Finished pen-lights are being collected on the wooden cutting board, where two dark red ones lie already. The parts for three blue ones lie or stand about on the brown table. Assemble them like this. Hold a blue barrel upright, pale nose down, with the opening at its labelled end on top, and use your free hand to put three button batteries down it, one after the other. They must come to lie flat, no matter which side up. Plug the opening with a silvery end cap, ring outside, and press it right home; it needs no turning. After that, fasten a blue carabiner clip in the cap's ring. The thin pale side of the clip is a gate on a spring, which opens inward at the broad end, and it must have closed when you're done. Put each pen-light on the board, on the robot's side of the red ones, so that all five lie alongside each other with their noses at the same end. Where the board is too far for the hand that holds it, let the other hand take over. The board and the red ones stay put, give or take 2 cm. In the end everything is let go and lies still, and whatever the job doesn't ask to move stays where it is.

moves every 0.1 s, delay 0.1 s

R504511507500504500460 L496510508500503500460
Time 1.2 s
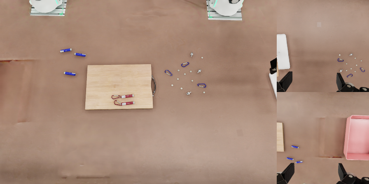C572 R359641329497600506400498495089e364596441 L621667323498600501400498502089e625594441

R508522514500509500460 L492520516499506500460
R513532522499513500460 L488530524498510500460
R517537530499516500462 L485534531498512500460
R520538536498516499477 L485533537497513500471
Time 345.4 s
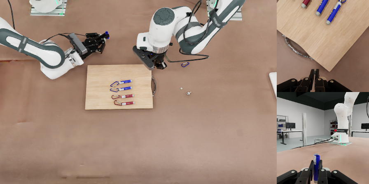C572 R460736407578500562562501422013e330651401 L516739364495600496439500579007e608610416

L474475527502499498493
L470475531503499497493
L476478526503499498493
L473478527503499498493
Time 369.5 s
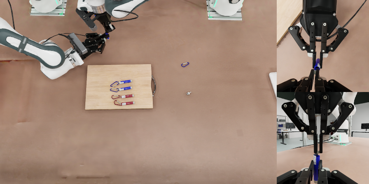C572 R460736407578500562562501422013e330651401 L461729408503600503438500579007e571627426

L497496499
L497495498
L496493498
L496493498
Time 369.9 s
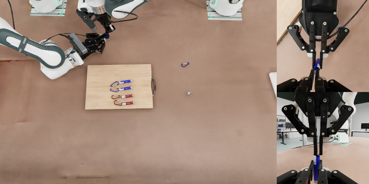C572 R460736407579500562562501421013e330651401 L462730408503600503438500579007e571627425

L496494499
L498495500
L500497501
L501499502
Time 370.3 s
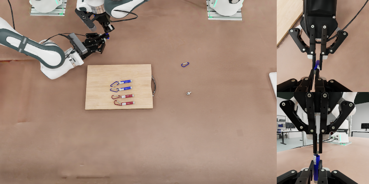C572 R460736407579500562562501421013e330651401 L460729407502600502438500578007e571627426

L502500502
L501500502
hold
hold
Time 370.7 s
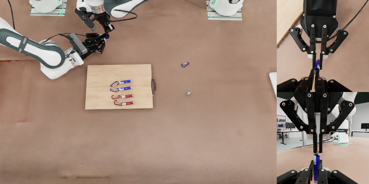C572 R460736407579500562562501421013e330651401 L461729407503600502438500578007e571627426

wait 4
L501502500
L501504500
L501505500
L501506500
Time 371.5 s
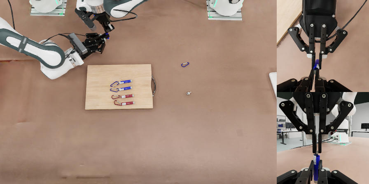C572 R460736407579500562562501421013e330651401 L461729407503600502438500578007e571628426

L501506500
L500505500
L500504500
L499504499
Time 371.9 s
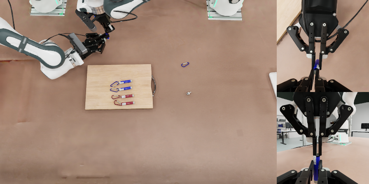C572 R460736407579500562562501421013e330651401 L461730408504600503438500578007e571628425

L498504499
L497504499
L496504498
L495504498
L495504498
L496504499
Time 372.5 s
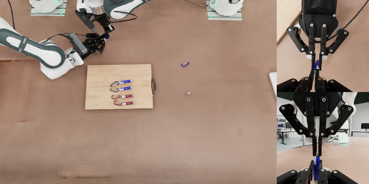C572 R460736407579500562562501421013e330651401 L460730407503600503438500578007e570629425

L497504499
L498503500
L499503500
L499503500
L499503500
L499503500
L499503500
L501501500
L502500501
L502500501500500500514
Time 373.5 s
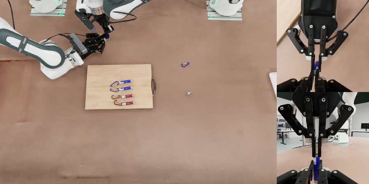C572 R460736407579500562562501421013e330651401 L460731407503600503438500578007e570629425

L502499501500500500513
L502499501500500500513
L502499501
L502484500
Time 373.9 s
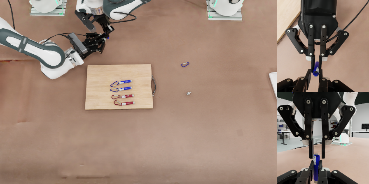C572 R460736408578499562562501422013e330651401 L460731407503600503438500578020e570629425

R500501498 L502469499
R500501498 L503462498
R500501498 L507459498
R500501498 L518466491
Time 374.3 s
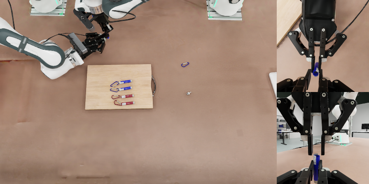C572 R460736408578499562562501422013e330651401 L458728406502600502437500578020e570629425

R500501498 L528475485
R501501499 L536486480503493498500
R501501499 L542493479504486497500
L545497480505479497508
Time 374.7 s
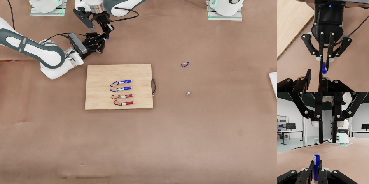C572 R460736408578499562562501422013e330651401 L462723400503600501434501575020e573626425

L545498482504475497508
L545498484503474498508
L544497485503473499500
L546497486503473499500
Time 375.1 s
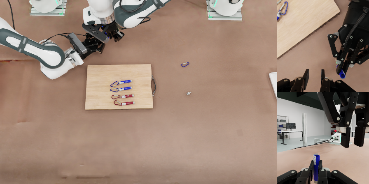C572 R460736408578499562562501422013e330651401 L471725393504600506419500558028e577624421

L547497486502472499500
L548497486502472499500
L548497487502472499500
L548497488503472499500
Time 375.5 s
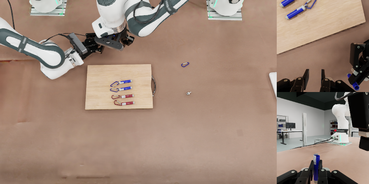C572 R460736407578500562562501422013e330651401 L480728386503599510406500534028e583621419

L548497488503472499500
L547497487503472499500
L547498487502472500500
L547498487502471500500
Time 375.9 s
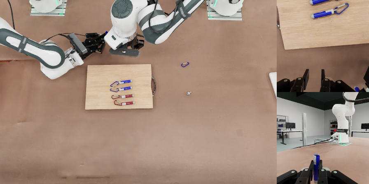C572 R460736407578500562562501422013e330651401 L490730380501599513400500508028e588617418

L547498488502471500500
L548498488503471500500
L547497488503471501500
L547498488502471501500
